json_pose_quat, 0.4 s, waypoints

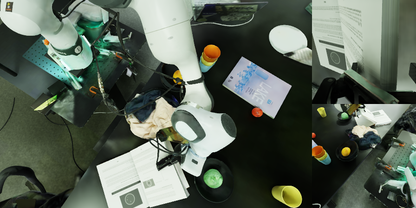R 626 -189 94, -20 -53 -82, 52 66 -55, 82. Camera 577 -191 835, -16 25 -95, 84 54 0
{"arm": {"position": [0.626, -0.189, 0.094], "rotation": [0.016, -0.288, -0.911, 0.296], "gripper": 0.082}}

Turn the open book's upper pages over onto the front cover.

{"arm": {"position": [0.644, -0.187, 0.069], "rotation": [0.070, -0.282, -0.891, 0.349]}}
